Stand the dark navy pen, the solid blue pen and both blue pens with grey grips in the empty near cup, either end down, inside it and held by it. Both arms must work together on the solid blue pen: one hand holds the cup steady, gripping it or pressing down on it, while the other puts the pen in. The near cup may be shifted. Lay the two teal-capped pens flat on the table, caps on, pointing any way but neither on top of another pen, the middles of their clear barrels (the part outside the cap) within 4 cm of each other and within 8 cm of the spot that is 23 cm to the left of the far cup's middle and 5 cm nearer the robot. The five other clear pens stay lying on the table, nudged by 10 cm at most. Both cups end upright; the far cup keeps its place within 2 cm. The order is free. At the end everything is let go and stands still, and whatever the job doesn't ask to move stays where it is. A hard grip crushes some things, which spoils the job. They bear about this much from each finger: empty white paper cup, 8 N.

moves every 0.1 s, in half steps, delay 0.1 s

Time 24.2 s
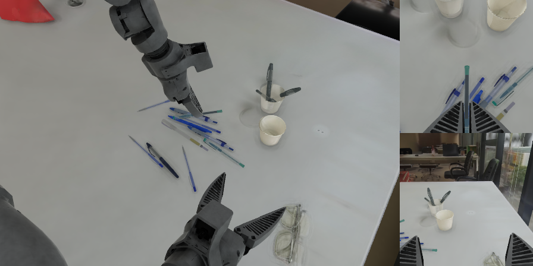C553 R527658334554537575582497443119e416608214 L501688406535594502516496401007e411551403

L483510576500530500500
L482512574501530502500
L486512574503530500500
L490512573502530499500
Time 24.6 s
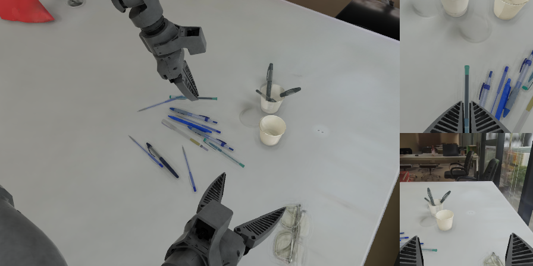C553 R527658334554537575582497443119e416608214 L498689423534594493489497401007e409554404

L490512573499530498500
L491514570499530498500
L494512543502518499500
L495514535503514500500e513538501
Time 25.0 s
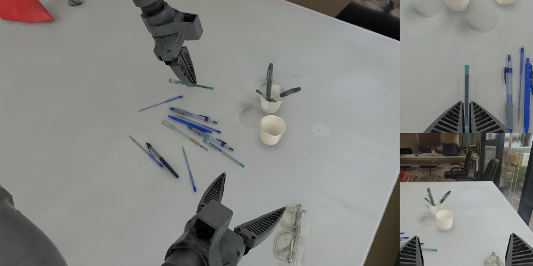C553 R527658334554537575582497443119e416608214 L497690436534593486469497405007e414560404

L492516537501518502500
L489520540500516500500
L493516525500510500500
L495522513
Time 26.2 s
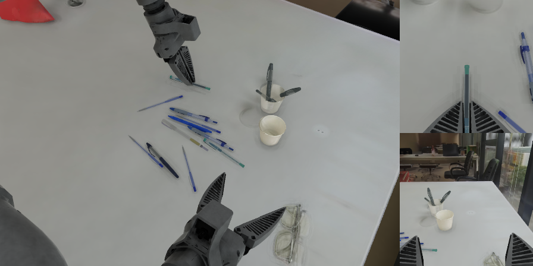C553 R527658334554537575582497443119e416608214 L495698445532593481457497410007e420575401

L498508504
L497504502
L498502504
L498504504
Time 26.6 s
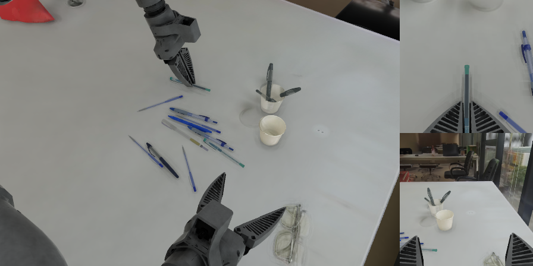C553 R527658334554537575582497443119e416608214 L495699445532593481457497410007e421577401

L498502504
hold
hold
hold
L500500500501500502514
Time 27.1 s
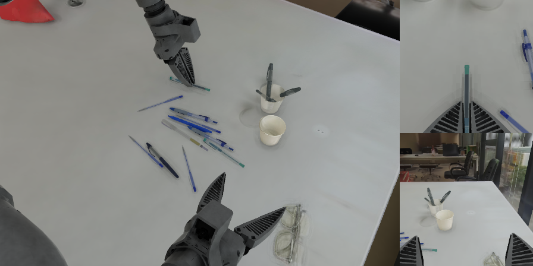C553 R527658334554537575582497443119e416608214 L495699445532593482457497410007e421577401

L500500500501500502509
hold
hold
hold
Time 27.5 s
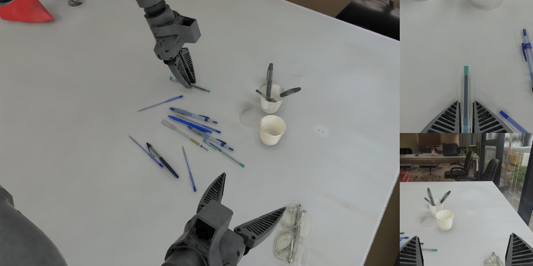C553 R527658334554537575582497443119e416608214 L495700445531593482456497410016e421576401

hold
L500484500
L498466501
L505454489502502499500
L511452475
L519466454499504498500
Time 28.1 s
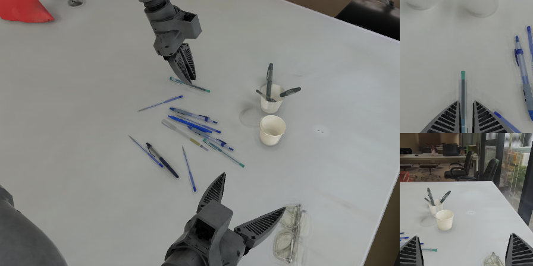C553 R527658334554537575582497443119e416608214 L496695443531593482455497411016e419571402

L522482445500506500500
L525490438500508500500
L526490437500508500500
L528490436500508500500
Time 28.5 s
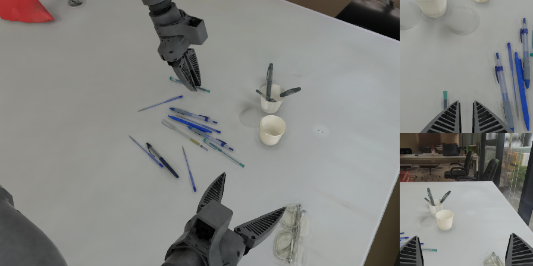C553 R527658334554537575582497443119e416608214 L500691432529594481451498413016e417563402

L527490434498508501500e499488498
L527490434498506501500e499492498
L516502437498506501500
L520502435500508500500
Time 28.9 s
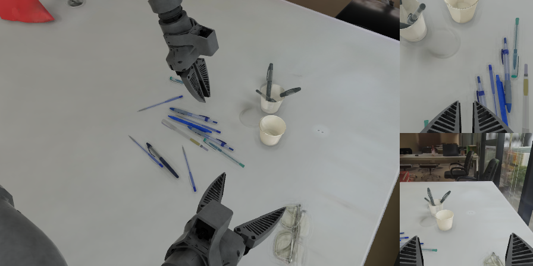C553 R527658334554537575582497443119e416608214 L505689419528594479446498416016e418560401

L526498433500508500500
L526496433498508501500
L526498433498506501500
L526498433500506500500
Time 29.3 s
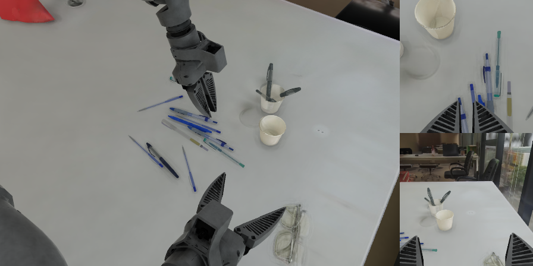C553 R527658334554537575582497443119e416608214 L510689407526594478442497419016e421559399

L525500431500508500500
L526500433498508501500
L522502438498508501500
L514502458e508510497
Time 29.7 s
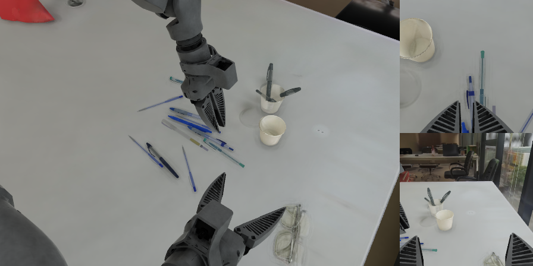C553 R527658334554537575582497443119e416608214 L515689394525594477437498422016e425558396

L512504465e504512499
L506510467498502501500
L508508467
L508506470500504500500
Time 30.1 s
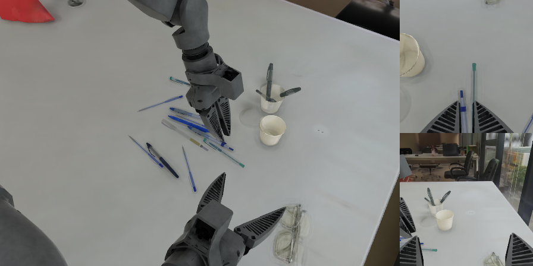C553 R527658334554537575582497443119e416608214 L517689388524594477436498423016e427559395

L506504474
L505506479
L502510486
L502512489
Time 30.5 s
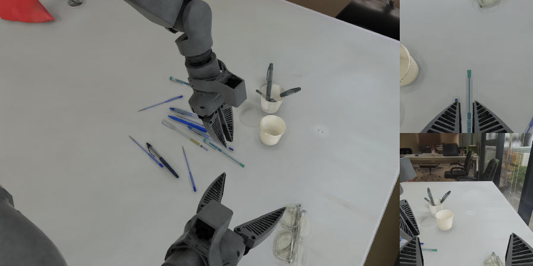C553 R527658334554537575582497443119e416608214 L518690384524594477434498425016e428560394

L503510490
L503510490
L504508492497500500500
L503506493
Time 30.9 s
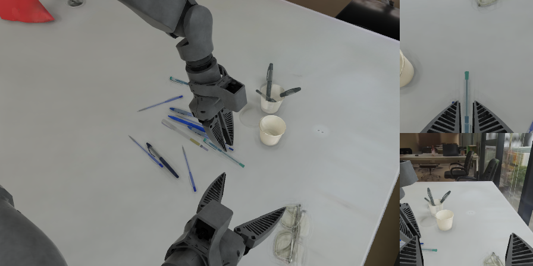C553 R527658334554537575582497443119e416608214 L519692383524594477434498425016e429561393

L501502494
hold
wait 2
L500512497
L499522498
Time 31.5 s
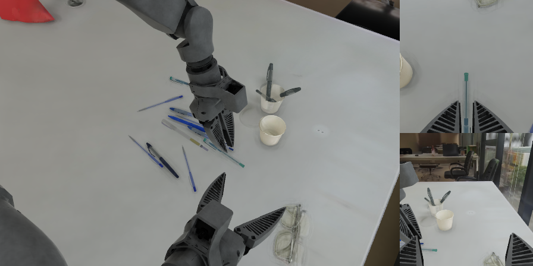C553 R527658334554537575582497443119e416608214 L519693382524594476434498425016e429562393

L497530500
L498530501
L501524502
L501518502
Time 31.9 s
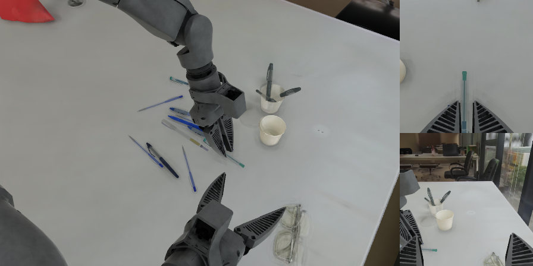C553 R527658334554537575582497443119e416608214 L519697382524594475434497425016e430565393

L501514504
L501510504
L501506504503500500495
L501504504503500500495
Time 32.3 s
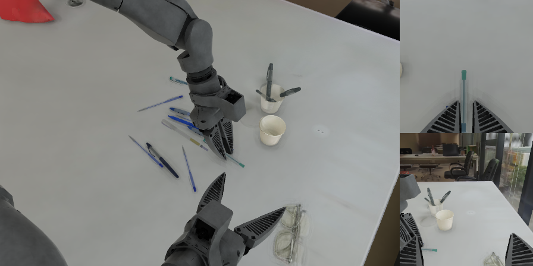C553 R527658334554537575582497443119e416608214 L519700381524594475434497425015e431567393

L499502506501500502495
L499502508500500500495
L498502504500500500495
L498502501500500500495
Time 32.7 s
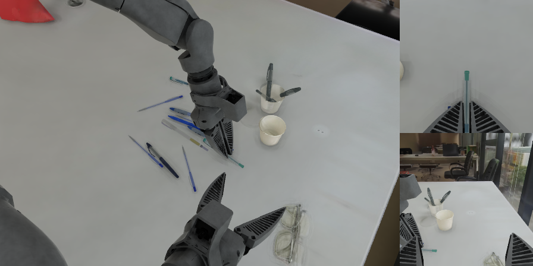C553 R527658334554537575582497443119e416608214 L519700382524594475434497425007e431567392

L498502501500500500495
L498502501500500500495
L498490501500500500507
L498478501
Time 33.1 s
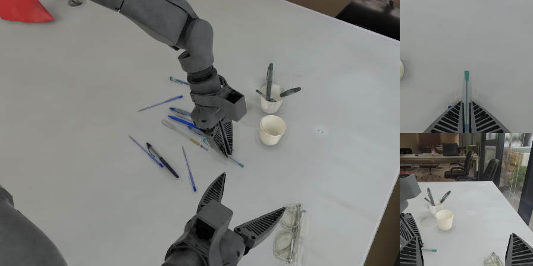C553 R527658334554537575582497443119e416608214 L519700382524594475434497425007e431566393

L501450502
L504426499
L506446498
L504478499e492494506
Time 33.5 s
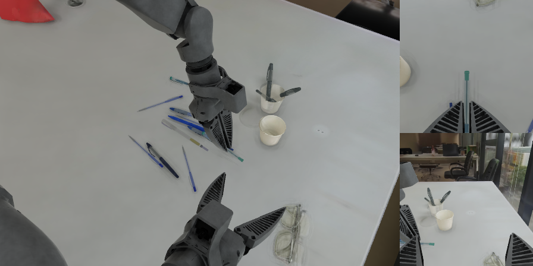C553 R527658334554537575582497443119e416608214 L518692383523594476434497425007e429562393

L502492496e495504506
L499498496
L500496497
L502496496
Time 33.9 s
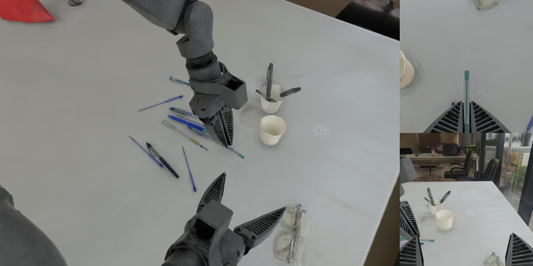C553 R527658334554537575582497443119e416608214 L519690383523594476434497425007e428561394

L502496496
L503496498
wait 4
L496500518500498500500
L488500535500496500500
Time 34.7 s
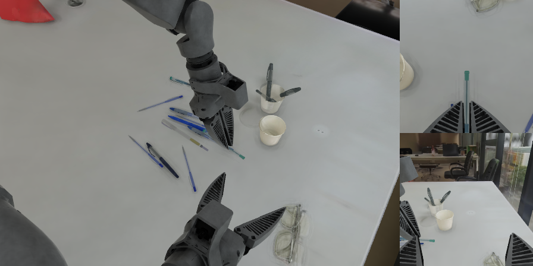C553 R527658334554537575582497443119e416608214 L519690382523594475434497425007e428561394

L482500554503494500500
L477500565503492500500
L478498569502492499500
L478498572500492500500
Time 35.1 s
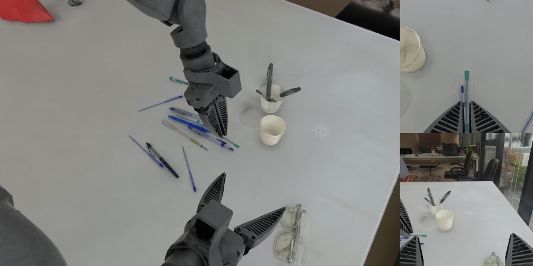C553 R527658334554537575582497443119e416608214 L516690390524594477437497423007e425560396

L478498572500492500500
L478500569502490499500e475510520
L477502568502490499500e475512520
L473506566500492500500
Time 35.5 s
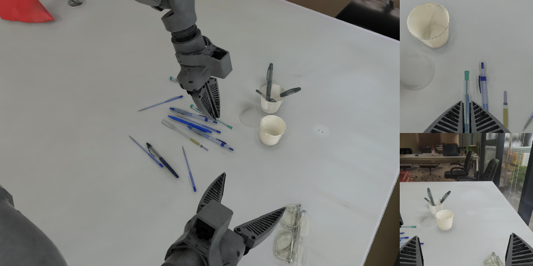C553 R527658334554537575582497443119e416608214 L512689404526594479441498419007e421561400

L474506567500492500500
L475506569500492500500
L475508569500492500500
L476510566501492502500
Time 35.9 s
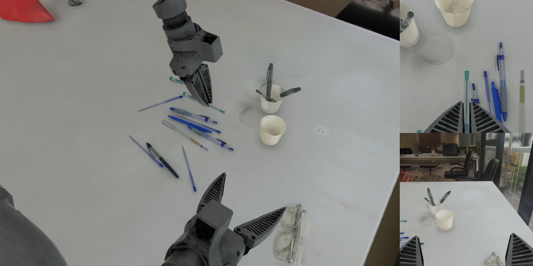C553 R527658334554537575582497443119e416608214 L506689418527594480446498416007e417563402

L475510565501492502500
L475510565500492500500e491524509
L473512566500492500500e491528509
L475514562500492500500
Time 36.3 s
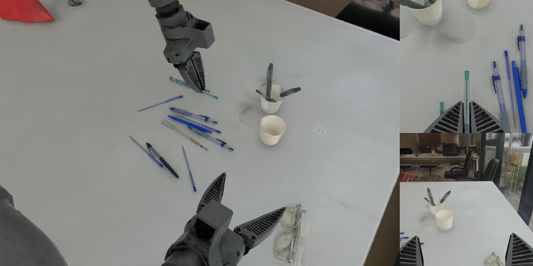C553 R527658334554537575582497443119e416608214 L502690432528594482451498413007e416566403

L485510538
L488510531500496500500
L488514531500496500500
L487514534
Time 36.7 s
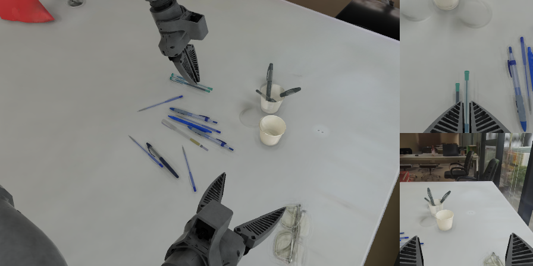C553 R527658334554537575582497443119e416608214 L498692440529594483455498411007e416570404

L494510519500498500500
L497516507
L498520501
L500520503
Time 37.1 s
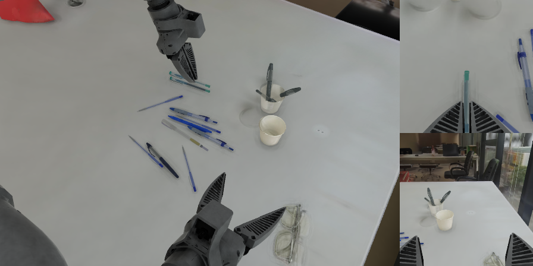C553 R527658334554537575582497443119e416608214 L497694444529594483456498410007e418573403

L500518503
L500516500
L499512498
L499512498
